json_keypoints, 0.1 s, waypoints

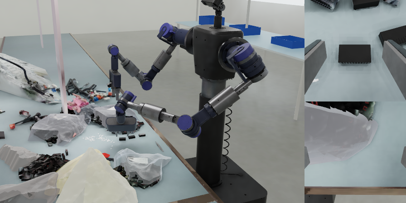R 421 -467 123, 1 0 -100, 1 -100 0, 90. L 494 -43 40, -18 -62 -76, -96 29 0, 54. Camera 941 1674 883, -32 -88 -34, -94 34 0
{"right": {"points": [419.8, -467.6, 243.0, 421.1, -412.5, 123.1, 421.9, -522.2, 122.9]}, "left": {"points": [515.6, 31.5, 132.0, 458.2, -32.3, 40.3, 529.1, -53.5, 40.5]}}

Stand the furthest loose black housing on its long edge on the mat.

{"right": {"points": [420.0, -467.6, 243.0, 421.4, -412.6, 123.0, 422.2, -522.3, 122.9]}, "left": {"points": [517.5, 30.5, 130.8, 459.2, -32.8, 39.7, 528.3, -54.3, 39.2]}}
